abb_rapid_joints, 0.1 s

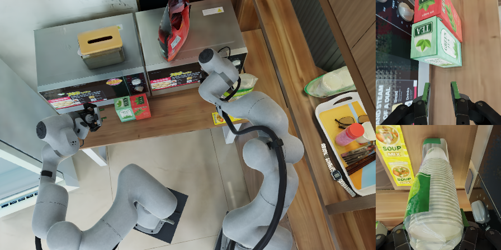R joints 1 41 41 -87 -54 108 -62, 644 66 171, 23 -36 -90, 85 53 0, 64. L joints -18 -75 95 -142 46 131 105, 275 598 161, 63 -26 -73, -73 -52 -44, 32. Camera -111 11 1589, 32 12 -94, 35 -94 0
T_ROB_R: MoveAbsJ [0.9,40.8,40.5,-87.3,-54.4,108.3,-61.9], vmax, fine, tool0;
T_ROB_R: g_MoveTo 63.6;
T_ROB_L: MoveAbsJ [-18.1,-75.4,94.6,-141.7,45.6,130.8,105.2], vmax, fine, tool0;
T_ROB_L: g_MoveTo 32.1;

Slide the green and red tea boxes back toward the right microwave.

T_ROB_R: MoveAbsJ [0.8,41.5,40.5,-87.3,-54.3,108.7,-61.8], vmax, fine, tool0;
T_ROB_R: g_MoveTo 23.4;
T_ROB_L: MoveAbsJ [-26.9,-80.1,101.3,-134.2,43.6,127.2,111.5], vmax, fine, tool0;
T_ROB_L: g_MoveTo 32.0;
